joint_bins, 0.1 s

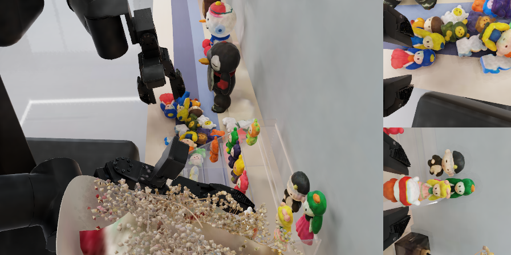R joints 14 -40 31 -103 -37 -11 -38, 433 -274 127, 94 -10 -34, -11 -99 -1, 56. L joints 2 32 -55 -115 -89 71 -88, 235 201 49, 13 17 -98, -97 -17 -16, 51. Camera 336 -638 681, -2 75 -66, 100 3 0

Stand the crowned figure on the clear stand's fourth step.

128 127 128 127 128 129 128 207 128 128 128 129 129 128 129 158
